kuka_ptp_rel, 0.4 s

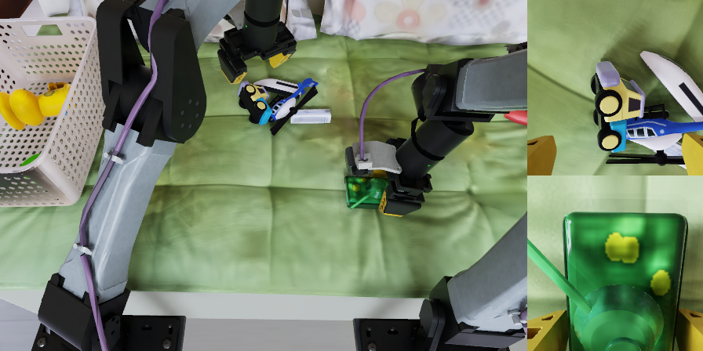R joints -4 97 50 -46 -17 -95, 256 -198 8, -2 29 -96, 100 2 -1, 60. L joints -27 143 144 -84 -12 -59, 462 30 108, 20 12 -97, 55 -84 1, 73. Camera -76 1 547, 56 2 -83, 2 -100 -1

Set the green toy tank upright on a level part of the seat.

R: PTP_REL {A1 -0.13, A2 0.64, A3 -0.49, A4 1.03, A5 0.01, A6 -0.65}
R: GRIP(55.6)
